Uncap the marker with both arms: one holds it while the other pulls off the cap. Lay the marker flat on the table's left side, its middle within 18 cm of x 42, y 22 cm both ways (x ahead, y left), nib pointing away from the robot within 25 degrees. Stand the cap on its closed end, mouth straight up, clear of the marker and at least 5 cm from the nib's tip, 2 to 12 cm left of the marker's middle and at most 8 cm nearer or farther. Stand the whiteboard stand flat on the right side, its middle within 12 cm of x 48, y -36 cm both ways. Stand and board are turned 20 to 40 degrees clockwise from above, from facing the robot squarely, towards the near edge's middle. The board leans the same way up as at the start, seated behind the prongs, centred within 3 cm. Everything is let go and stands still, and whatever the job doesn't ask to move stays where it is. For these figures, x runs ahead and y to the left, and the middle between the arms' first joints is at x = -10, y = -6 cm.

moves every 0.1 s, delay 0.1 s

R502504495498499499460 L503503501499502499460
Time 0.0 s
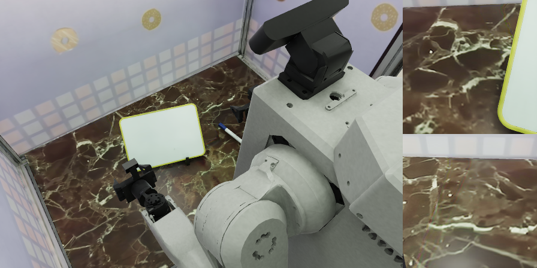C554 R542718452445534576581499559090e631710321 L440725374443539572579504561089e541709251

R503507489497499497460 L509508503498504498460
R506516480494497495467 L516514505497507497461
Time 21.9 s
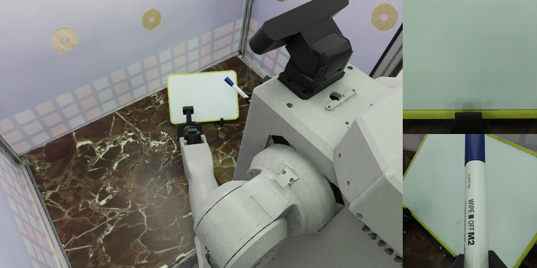C554 R546706446427536558562500578015e658703336 L491755450490563577599500513013e522719302

L505501513
L502500507501500500520
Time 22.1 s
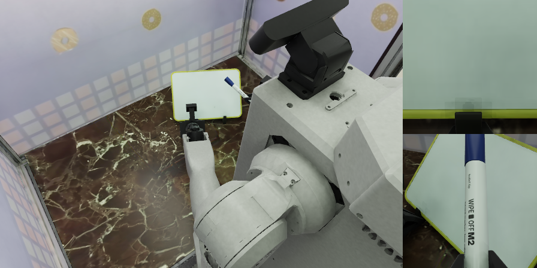C554 R546706446427536558562500578015e658703336 L493755453491562578599500512014e521719304

L500499504501500500520e495500502
L498499502501500500518
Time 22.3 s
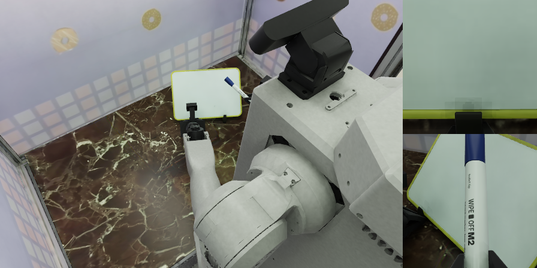C554 R546706446427536558562501578015e658703336 L493755454490561579599500512022e521719305

hold
L496501499
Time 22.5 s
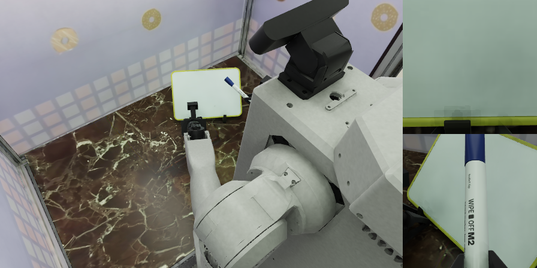C554 R546706446427536558562501578015e658703336 L494755455491561579599499511032e520719305

L497501499
hold
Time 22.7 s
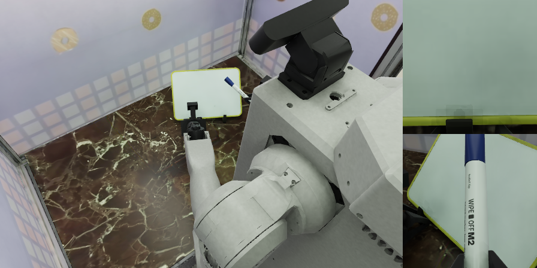C554 R546706446427536558562501578015e658703336 L494755455491561579599500511032e520719305

R497500499498501500490 L499496496501500502500
R495500499496501501490 L500491492502501503500
R488501498490500503490 L499483486505503506513
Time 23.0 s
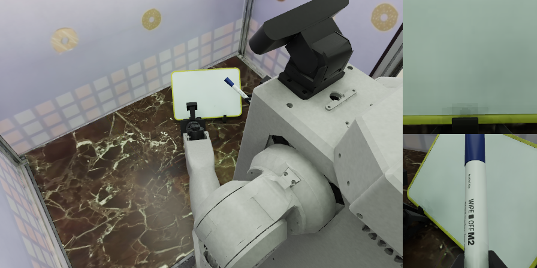C554 R546706446427537558562501578015e658703335 L493755455491560579599500512032e520719305

R483500498486500504490 L501479482508505508513
R479498499484501505490 L497482483509506511507
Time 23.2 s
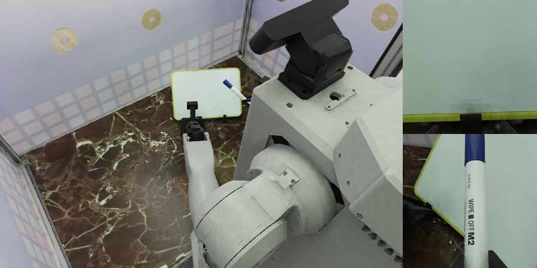C554 R544708445427541554562509578015e654705335 L493749453490555583599505510040e518719301

R477497498483501506490 L493487486510506512500
R476498498483501506490e469516510 L492489490511507513500e472499477
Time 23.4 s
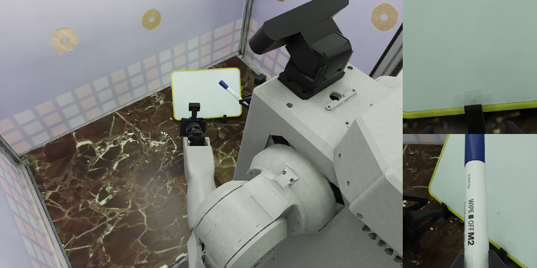C554 R539707444425545549562521576015e648708336 L492745450489548587599512506044e515720295

R477499499483501506490e471514513 L492488491511507514500e471498479
R478499498484500505490 L491488491511507514500
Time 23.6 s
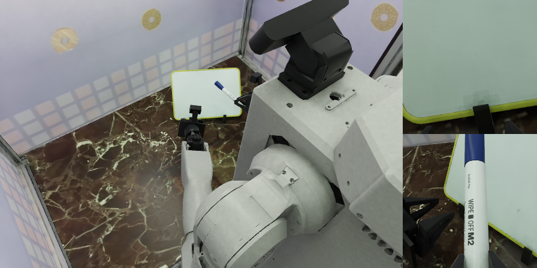C554 R536707443424546545562531573015e643711337 L492743449489542590598518503044e511720292

R479499500484501505490 L490487492511507514500
R476499497482500506490e500504533 L490486493512507514500
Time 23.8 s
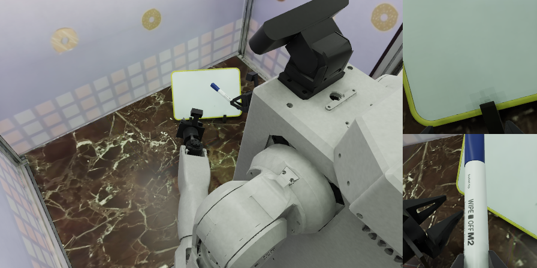C554 R531707442422550538560543567015e637713340 L490740447491532594595530499044e505719287

R477499497483499505490e512500542 L491486494511507514500
R481500500484499503490e507501539 L491487494511507513500
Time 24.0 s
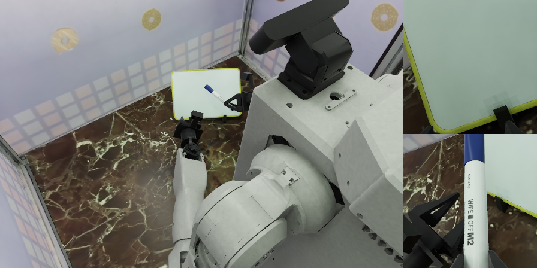C554 R525707440419550531557555560015e635714344 L489737445493523597592539498044e500718284

R479499500483500504490 L491486494512507513500
R477499498483500505490 L491486494512507514500
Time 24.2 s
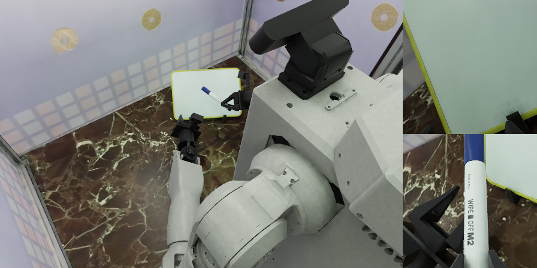C554 R522708440418552525556563553015e636715351 L488733444496514599588548497044e496718282

R477499497483500505490e483505518 L492488494511507514500
R477500497483499505490e486504519 L492487494511507514500
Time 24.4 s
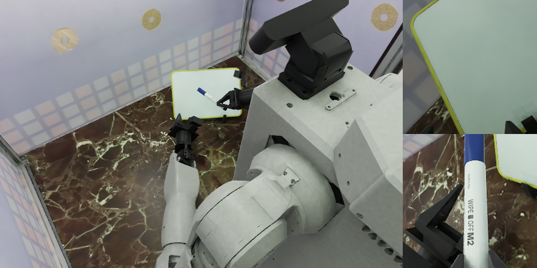C554 R518708438416552518554572544015e632716353 L486731443500505600583556497044e492716281

R479499500484500505490 L491486494511507514500
R479499501484501505490 L491487494512507513500
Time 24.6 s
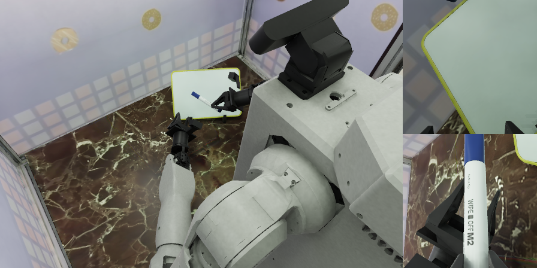C554 R513708437415551511551578535015e629717356 L485728442505498600577564498044e488715280

R476498497483500506490e494500522 L491487494512507513500
R476498496484500505490e506497530 L492489495510506513500
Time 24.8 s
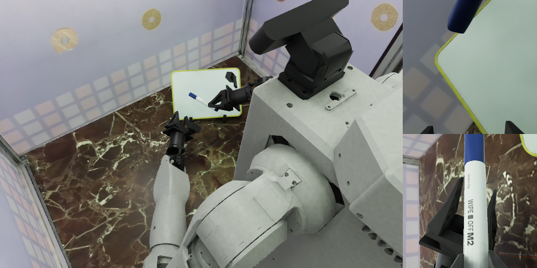C554 R509708436413549505548584525015e625718358 L484725441510489599570571500044e484714279

R484501501487500503490 L493489496509505511500
R492502507491501501490 L495491497507504508500
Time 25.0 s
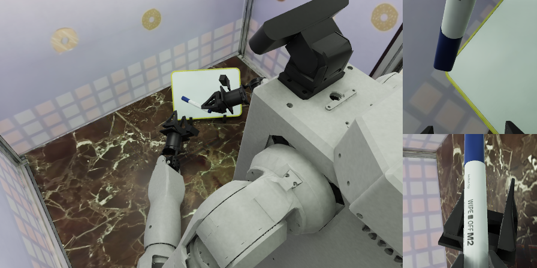C554 R504707434411545500545588517015e625717361 L483723440514485598565576502044e481713279

R490500501492500502490e511495525 L497493497506504507500
R489499497492499502490e518492529 L498495497505504506500
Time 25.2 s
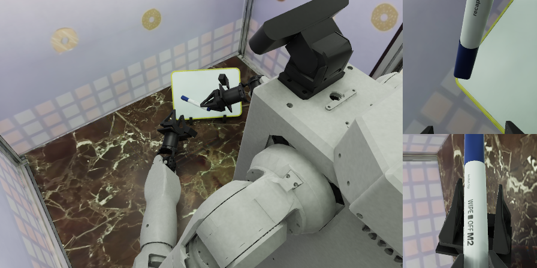C554 R502708436410544497544589509015e625717366 L481720439519480596560580505044e478712280

R493500501494499501490e520491531 L497496498504503506500
R497500508496501500490 L496495498504502505500
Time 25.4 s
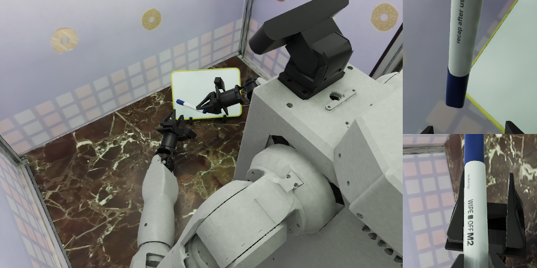C554 R500708433410542493542591504015e628716370 L481719439522477595556582506044e476711280

R496500503496500501490 L498495499504502504500
R493500498495500502490e510493519 L499496498503502504500
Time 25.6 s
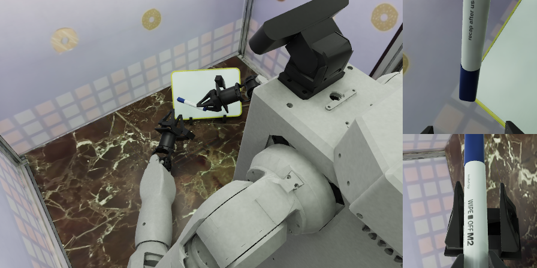C554 R499708435409542493542591501015e630715374 L480718438524475594554584508044e475711280

R492501498495500501490e512492521 L500497498503503504500
R498501502 L499498499502502503500
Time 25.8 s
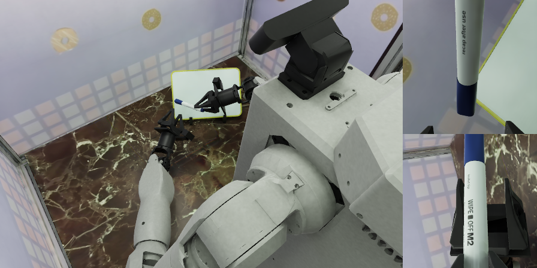C554 R497708433409540491540592496015e631714375 L480718438526474593552585509044e474711281

R502498509 L499499500
R501499503
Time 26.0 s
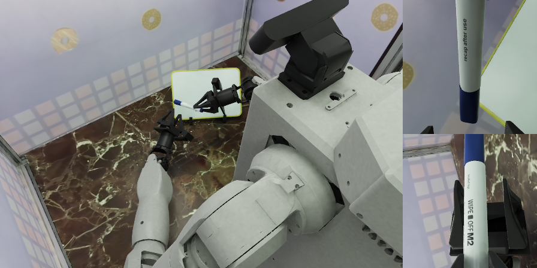C554 R497708434409540491540591496015e632713378 L480717438528474592550586509044e473710281

hold
hold
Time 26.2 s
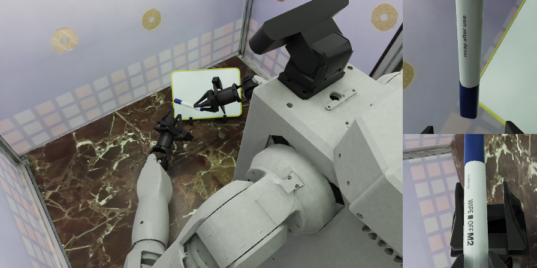C554 R497708434409540491540591496015e632713379 L480717438528474592550586509044e473710281

L503499505
L504497510
L507493519
Re508495509 L510491525501500501500
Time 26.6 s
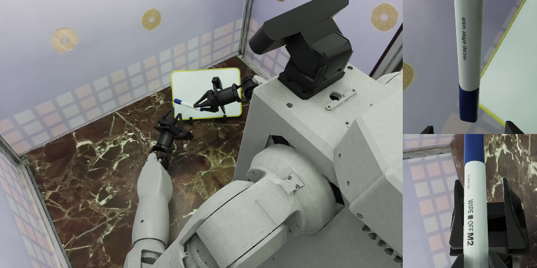C554 R497708434409540491540591496015e632713379 L480717439528474592550586509044e474710283

Re509495510 L510490525
R502500502 L509491522
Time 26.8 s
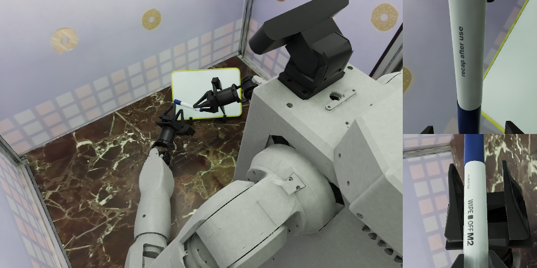C554 R497708434409540490541591496015e633713379 L481716443528474592549586510044e474711286

R501499502 L505494516
L504497511
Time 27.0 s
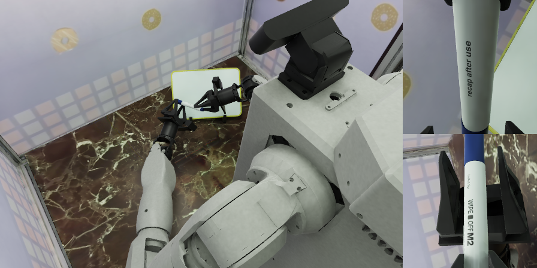C554 R497708435409541491541591496015e634712381 L483714448528473592549587510044e475711290

R499500498 L503499505500500500460
L502500502500500500460
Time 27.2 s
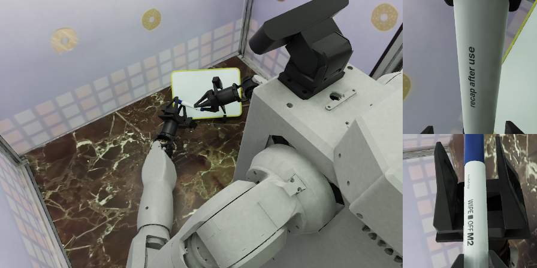C554 R497708434409541491541591496015e634712381 L483713449528473592549586511037e475711292

L502500501500500500470
L501499501500500500485
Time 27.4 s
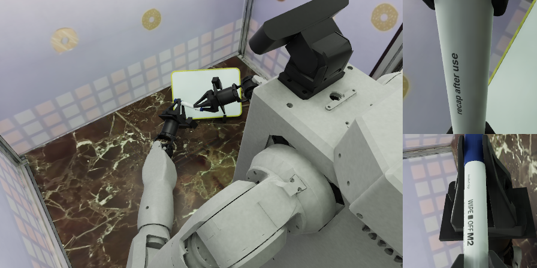C554 R497708434409540491540591496015e634712381 L484713449528473592549587510015e475712292

L501499501500500500485
L501499501500500500485
L497501504
R501500500 L493503507
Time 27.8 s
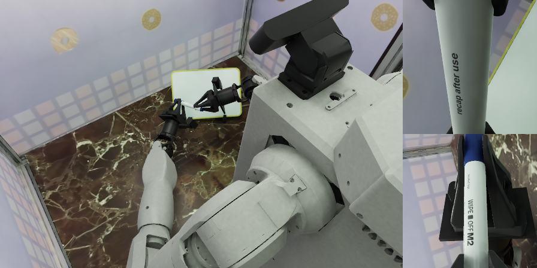C554 R497708434409540491540591496015e634712381 L484714450528473592549587510015e476712292

R502500499 L486506513
R502499497 L481508515
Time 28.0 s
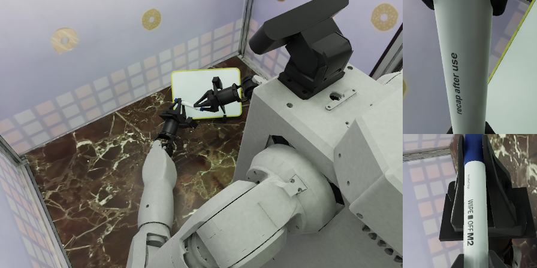C554 R497708435409541492541591495015e634712381 L484714451530473591549586509015e476712294

R501498495 L479507513
R500496492499497502490e505497503 L475507512499496501490
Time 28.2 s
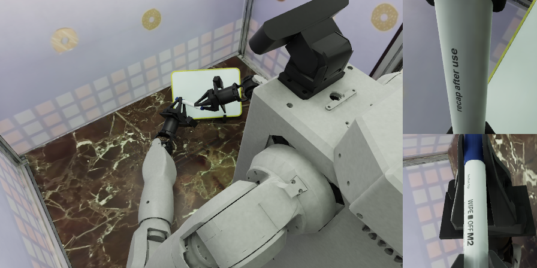C554 R498708437409541494542591495015e635712381 L484715453532472590550586509015e476711297

R500496491499497502490e505497503 L475508510499496501490
R501498497 L488504508
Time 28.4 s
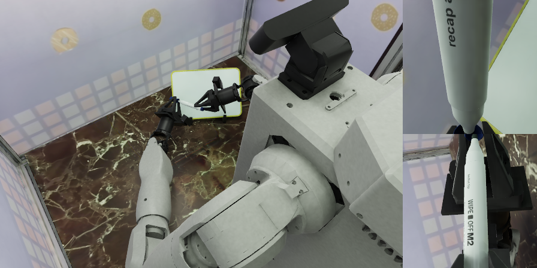C554 R498708435409540491541591495015e635711382 L477717455528474592549587510015e475711299

R501498499 L494502506
R501498498 L497501505
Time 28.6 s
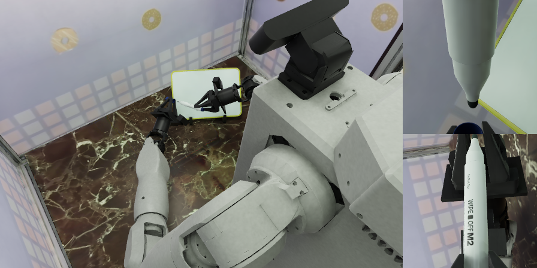C554 R498708434409540490541591496015e636711382 L475718457528474593549587510015e474710301

L496500505
R501499498 L495502505
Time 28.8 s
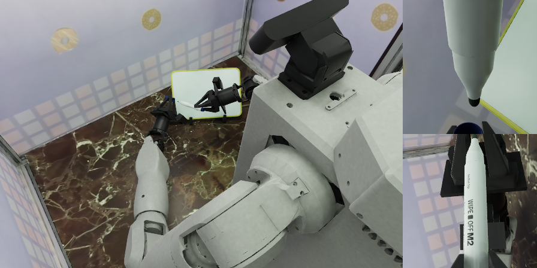C554 R498708434409540490541591496015e636711382 L474718458528473592549587510015e474710302

L495502505
L497501504
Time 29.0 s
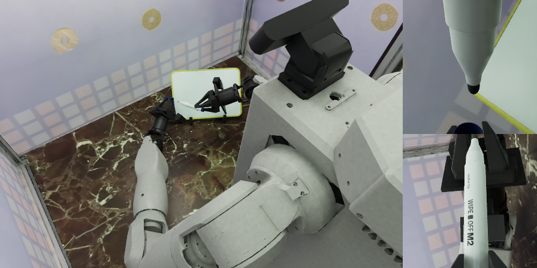C554 R498708434409540490541591496015e636711382 L473719458528474592549587510015e474710303

L499500502
hold
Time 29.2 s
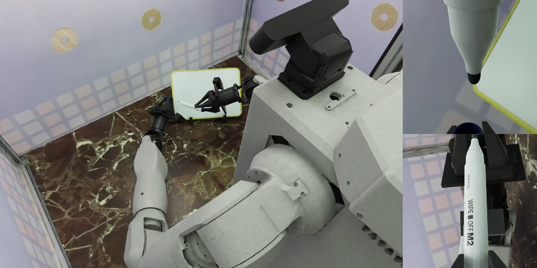C554 R498708434409540490541591496015e636711382 L472719459528473592549587510015e474710304

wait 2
R500499499502500498490 L499501497499499497490
R500500499505499497490 L496501494498498495490
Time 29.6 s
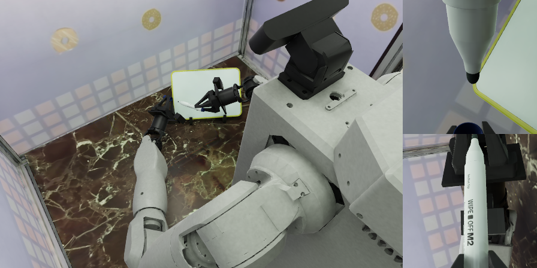C554 R498707434409540490540591496015e636711382 L472719459528473592549587510015e474710304

R498500497510498495490 L490504486496495490490
R497502495514497493490 L485508479494492486490
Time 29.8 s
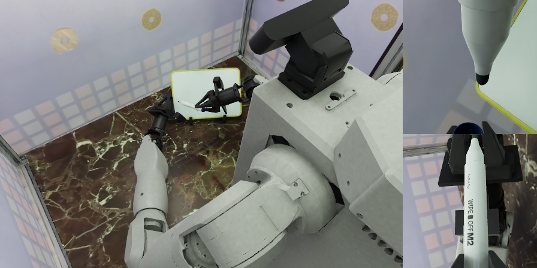C554 R498708433410543492543590500015e637711382 L472718459525473593553584510015e474710302

R490504494516496492490 L480514474493491484490
R484509494517496492490 L479517473492492484490
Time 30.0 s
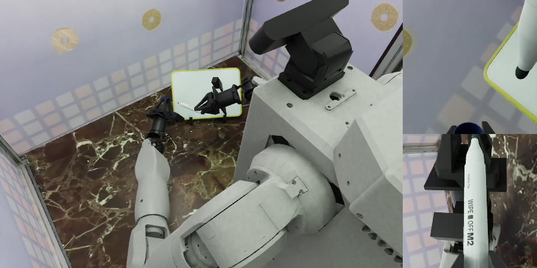C554 R497709432412548494547588510015e637710384 L468718455517473595561578511015e476711298

R477516493517496492490e488498518 L476517475492492484490
R474520493516497493490e485499517 L473516476493491484490
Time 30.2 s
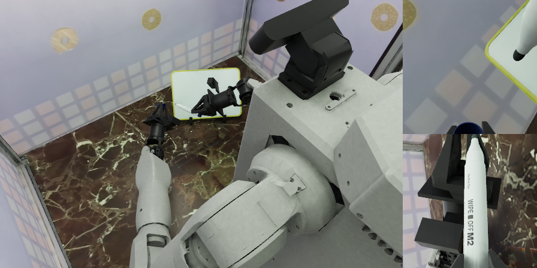C554 R494711430415553498552583522015e635710386 L464721450508477597569571511015e478712292

R481514499511498495490 L482513484496494490490
R482514503511499495490 L482514484496495490490
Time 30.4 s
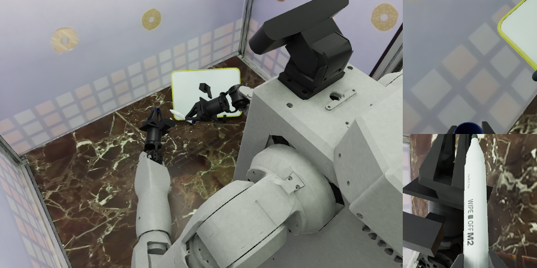C554 R489716426418557501554578532015e632710389 L458724446500480598576564513015e479713288

R476518498513498494490 L477516483494494487490
R477516493510498495490 L478511485495494489490
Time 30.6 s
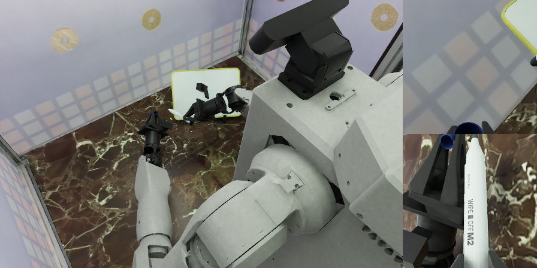C554 R487719428420560506557572539015e630710390 L456726444496483598580559514015e480713286

R477514494510498495490 L479514483495494490490
R476518499514498494490 L477515482494494487490
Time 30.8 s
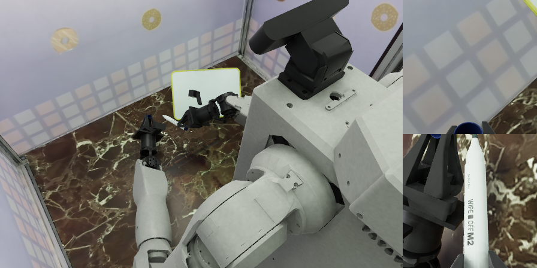C554 R482723424422562507558568545015e626711391 L450728441490486599583553516015e481713283

R479515499511499495490 L483513485496495489490
R477515495510498495490 L481513484495494490490
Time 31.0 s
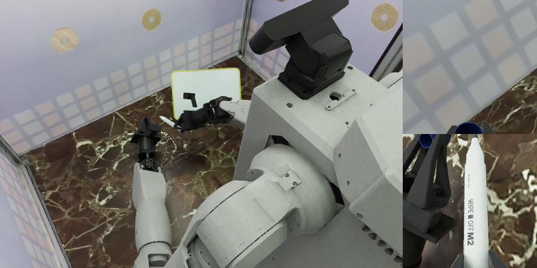C554 R478727424425565512561560552015e623711392 L446731438485490598587545518015e482714281

R475517497513498494490 L477515482494493487490
R478515497510498495490 L480512484496494489490
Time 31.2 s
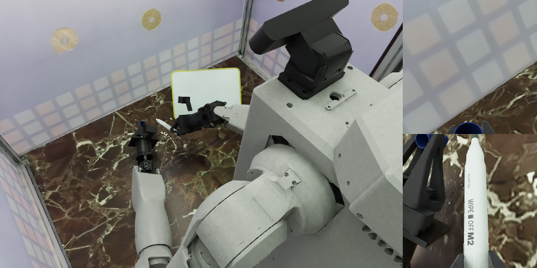C554 R474730423427566516562554558015e619712392 L443733435480495598590540520015e483714279

R477513496510498496490 L481513484496495490490
R475517498514498494490e472504495 L477515482494494487490
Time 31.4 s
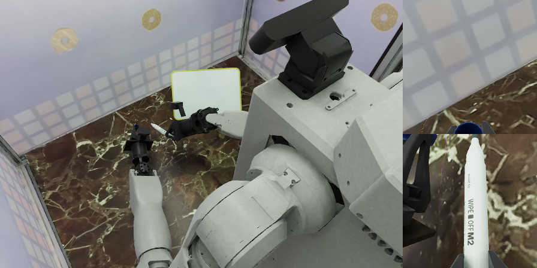C554 R470734421429568519562548562015e614712393 L438734432476498597591533524015e484714277

R478515497511499495490e475505493 L482513485495495489490
R475515491510498495490 L480512484496494489490e508502493
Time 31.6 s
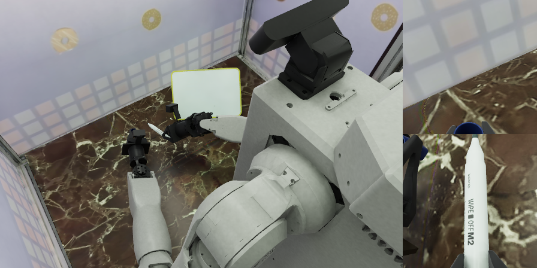C554 R466737422431568526563538567015e610713393 L434738429472505596593526526015e484714276

R473519491513497494490 L478514482495494486490e509502494
R480516498511498494490 L483513485496494489490
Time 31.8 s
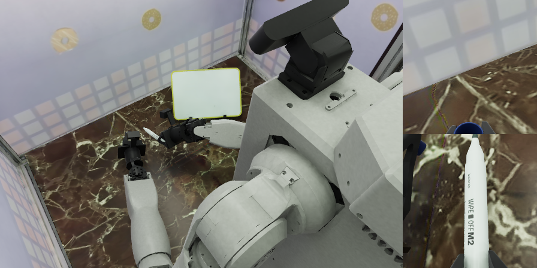C554 R462741418433569529563531571015e606713391 L429739426468509594594520529015e485714275

R477511498511498495490e473503490 L484514485495495489490
R474515498514498495490e469503486 L480516483495494486490
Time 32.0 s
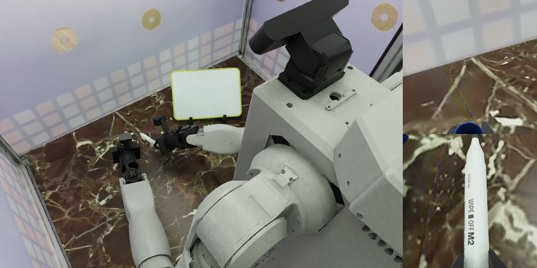C554 R458745418436569533563523574015e601713391 L425742423465515593593513533015e486714274

R479516492508499496490 L484511487496495490490
R485515487503498497490 L489511491497497494490
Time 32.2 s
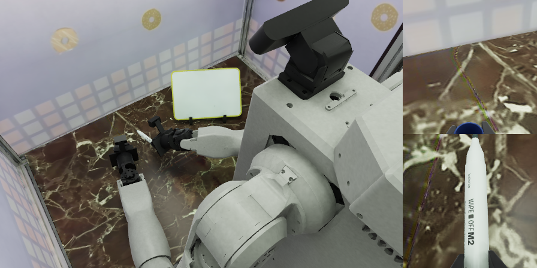C554 R454748418438568540563513576015e596714389 L421744420463521591593505537015e487714274

R488511498505499498490 L492515492498497494490
R493513503505500498490e490502490 L494516494499498495490
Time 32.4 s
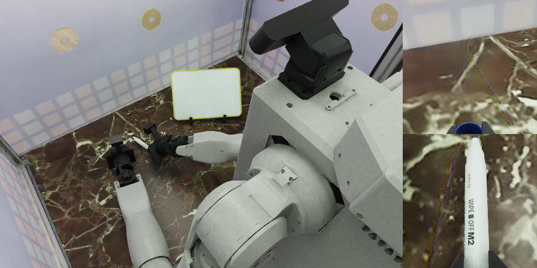C554 R452751415439568539562511578015e594714387 L419746419462523590592503538015e487714274

R496510503e494503487 L497515496
R497505498 L500509499
